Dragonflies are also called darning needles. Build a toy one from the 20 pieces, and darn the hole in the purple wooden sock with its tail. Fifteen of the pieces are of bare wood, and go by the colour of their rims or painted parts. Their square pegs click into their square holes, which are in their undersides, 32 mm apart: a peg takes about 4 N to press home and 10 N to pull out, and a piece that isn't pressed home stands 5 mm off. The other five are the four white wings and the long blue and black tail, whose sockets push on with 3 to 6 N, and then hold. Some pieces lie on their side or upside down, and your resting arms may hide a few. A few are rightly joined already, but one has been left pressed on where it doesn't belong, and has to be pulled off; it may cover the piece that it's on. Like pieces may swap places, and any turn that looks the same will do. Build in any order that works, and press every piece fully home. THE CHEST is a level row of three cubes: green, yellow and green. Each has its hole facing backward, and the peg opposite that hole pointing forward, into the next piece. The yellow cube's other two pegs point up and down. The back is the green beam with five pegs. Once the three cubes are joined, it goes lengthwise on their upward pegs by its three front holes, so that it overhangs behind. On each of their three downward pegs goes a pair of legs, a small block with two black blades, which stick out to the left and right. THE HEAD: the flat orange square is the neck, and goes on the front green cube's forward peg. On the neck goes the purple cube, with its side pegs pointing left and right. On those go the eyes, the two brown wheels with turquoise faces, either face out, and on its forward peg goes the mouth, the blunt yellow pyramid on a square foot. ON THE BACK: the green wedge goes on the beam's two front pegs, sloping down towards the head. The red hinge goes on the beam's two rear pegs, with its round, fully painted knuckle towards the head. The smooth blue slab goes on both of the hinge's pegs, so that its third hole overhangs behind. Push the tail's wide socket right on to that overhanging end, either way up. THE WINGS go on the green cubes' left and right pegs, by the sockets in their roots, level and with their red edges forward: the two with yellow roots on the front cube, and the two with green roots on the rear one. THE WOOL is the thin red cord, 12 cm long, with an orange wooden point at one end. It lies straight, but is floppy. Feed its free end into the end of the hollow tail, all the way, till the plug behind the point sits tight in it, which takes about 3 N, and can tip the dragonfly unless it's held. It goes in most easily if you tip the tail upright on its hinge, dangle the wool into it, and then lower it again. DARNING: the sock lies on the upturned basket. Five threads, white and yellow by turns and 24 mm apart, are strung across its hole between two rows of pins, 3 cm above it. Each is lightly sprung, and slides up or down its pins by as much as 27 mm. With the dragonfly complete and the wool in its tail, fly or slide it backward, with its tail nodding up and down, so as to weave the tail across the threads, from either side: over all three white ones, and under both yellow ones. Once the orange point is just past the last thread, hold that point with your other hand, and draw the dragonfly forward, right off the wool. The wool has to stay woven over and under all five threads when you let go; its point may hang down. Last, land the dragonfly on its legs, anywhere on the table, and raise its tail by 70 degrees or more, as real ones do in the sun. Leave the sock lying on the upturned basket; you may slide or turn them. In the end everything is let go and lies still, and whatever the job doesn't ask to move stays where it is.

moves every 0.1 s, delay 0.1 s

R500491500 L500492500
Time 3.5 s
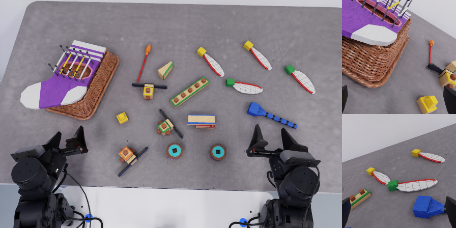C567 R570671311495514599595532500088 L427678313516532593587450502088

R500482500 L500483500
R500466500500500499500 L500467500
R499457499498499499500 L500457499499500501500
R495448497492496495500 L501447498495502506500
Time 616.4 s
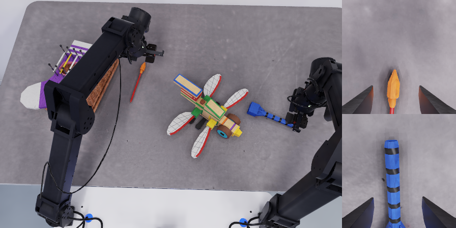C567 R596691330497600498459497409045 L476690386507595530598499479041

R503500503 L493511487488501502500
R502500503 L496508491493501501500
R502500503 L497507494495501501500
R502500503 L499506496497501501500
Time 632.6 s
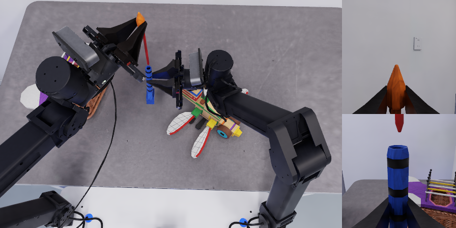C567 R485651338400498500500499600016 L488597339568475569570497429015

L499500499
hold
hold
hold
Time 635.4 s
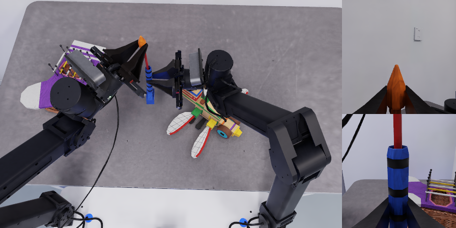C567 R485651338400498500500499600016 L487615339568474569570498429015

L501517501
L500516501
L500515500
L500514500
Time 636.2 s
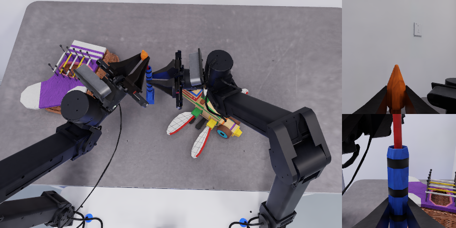C567 R485651338400498500500499600016 L487624339568473568570498429015

L500509501
L500509500
L501508500
L501505501
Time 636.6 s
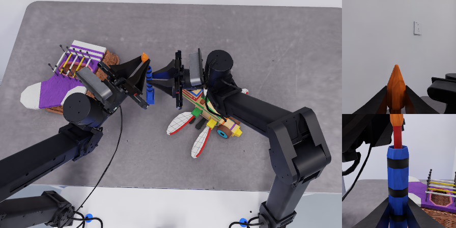C567 R485651338400498500500499600016 L487627339568473568570498429015

L500502501
hold
hold
L501505501
L501508501
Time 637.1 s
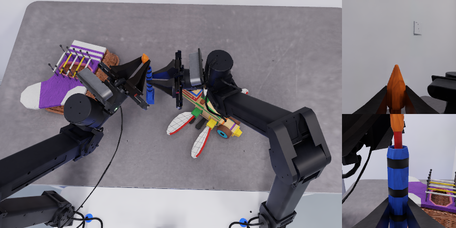C567 R485651338400498500500499600016 L487628339568473568570498429015

L501506501
L500502501
hold
L500504501
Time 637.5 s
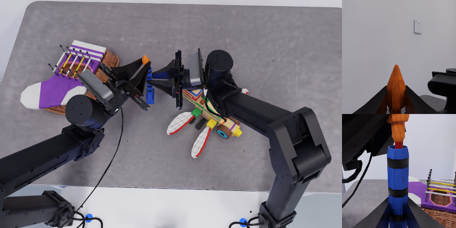C567 R485651338400498500500499600016 L488629339568473568570498429015

L500506501
L500508501
L500507500
L500505501
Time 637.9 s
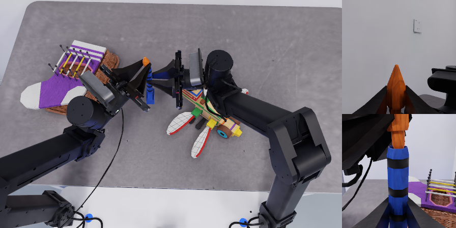C567 R485651338400498499499499600016 L488631339568473567570498428015

L500504501
L500503501500499500514
L500503501500499500509
L500503501499499500506
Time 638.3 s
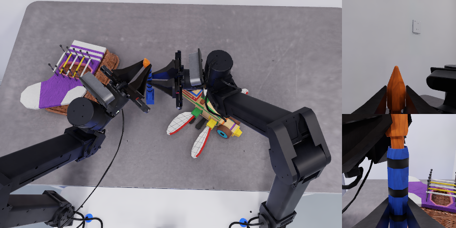C567 R485651338400498499499499600016 L488632339568472568570498429024

hold
L500502501
L500502501
hold
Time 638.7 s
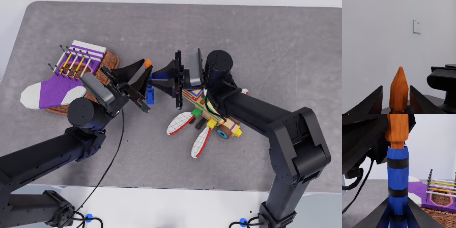C567 R485651338400498499499499600016 L488632339568472568570498429024

hold
L500502501499500501476
L500502501499500501476
L500502501499499501486
L500502501500500500486
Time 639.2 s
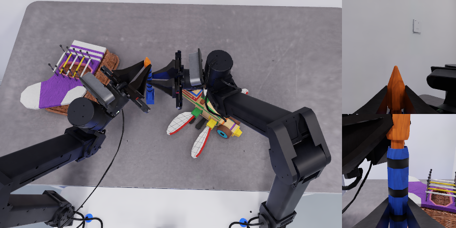C567 R485651338400498500500499600016 L488632339568472568570498429015

L500502501500499500486
hold
hold
hold
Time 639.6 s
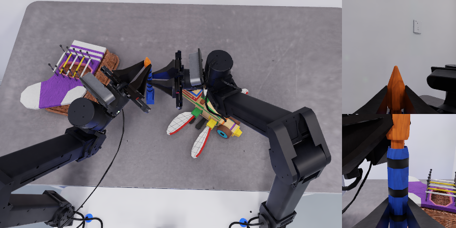C567 R485651338400498500500499600016 L488632339568472568570498429015

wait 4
R500498499 L500504501499500501490
R500497499501500501490 L500507502498500502490
R500496500 L501510502497500502490
R500493500503500502490 L501512502497500502490
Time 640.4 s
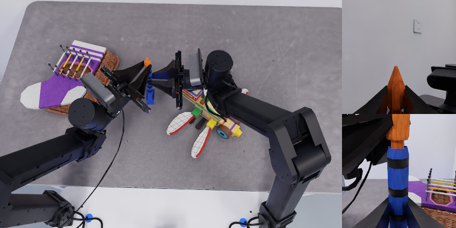C567 R485651338400498500500499600016 L488632339568473568570498429015

R500492499504500502490 L501513502496500502490
R500490499504499502490 L501513502496500503490
R500489499505499502490 L501516503494500503490
R500487499505500503490 L502518503494500504490
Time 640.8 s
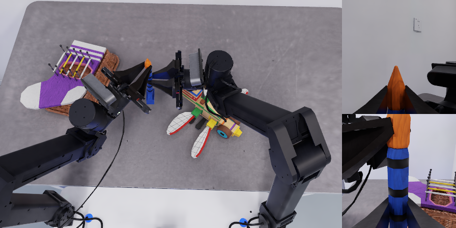C567 R485651338400498500500499600016 L488633339568473568570498429015

R500485499506500503490 L502521503493501504490
R500484499507500503490 L502523504492501505490
R500482499507500504490 L503526504491501506490
R500480499508500504490 L504529503490501506490
R500478498509500505490 L504532504489501506490
R500477498509500505490 L504534504488501507490
R500475498510500505490 L504536504488501508490
